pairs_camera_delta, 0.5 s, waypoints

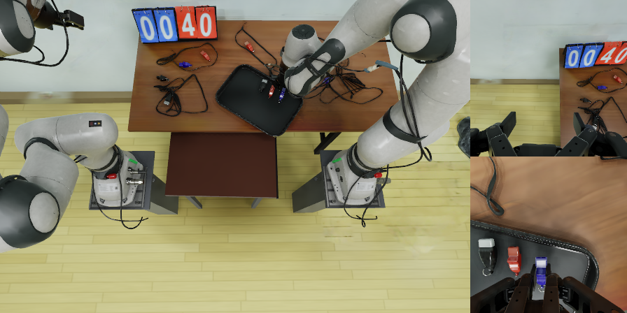R 209 -281 1145, 0 30 95, 94 33 -10, 17. L -512 -396 800, -3 -19 98, 100 0 3, 89. Camera 1048, 1 -30 -95

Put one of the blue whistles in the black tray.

R: position x=-1 y=+4 z=+20 rotation rx=+0.2 ry=-0.1 rz=+0.0 grip=+14
